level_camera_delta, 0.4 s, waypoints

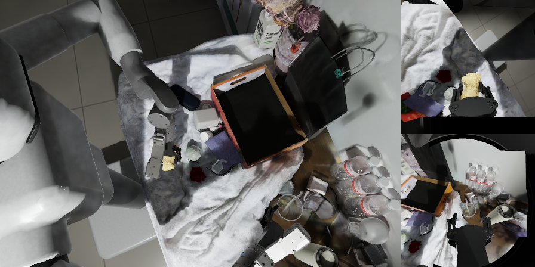R 228 744 -16, 64 56 52, 64 -2 -77, 72. L -114 870 177, -6 94 -33, -98 0 19, 51. Camera 969, 0 96 30, 100 0 0

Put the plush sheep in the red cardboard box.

R420540562485460506500 L610418576490455497460
